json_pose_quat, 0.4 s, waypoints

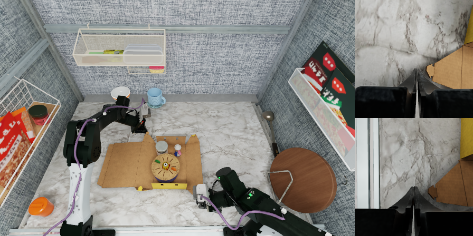R 107 -124 39, 1 77 -64, 100 0 1, 0. L 497 137 29, 13 -77 -63, -97 -21 7, 0. Camera -76 -17 806, 65 -2 -76, -2 -100 1
{"right": {"position": [0.107, -0.124, 0.039], "rotation": [0.298, -0.641, -0.639, -0.304], "gripper": 0.000}, "left": {"position": [0.497, 0.137, 0.029], "rotation": [0.292, 0.712, -0.555, 0.316], "gripper": 0.000}}

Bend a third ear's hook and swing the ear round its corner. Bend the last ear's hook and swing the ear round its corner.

{"right": {"position": [0.127, -0.121, 0.040], "rotation": [0.321, -0.683, -0.589, -0.289]}, "left": {"position": [0.488, 0.127, 0.042], "rotation": [0.249, 0.643, -0.629, 0.360]}}
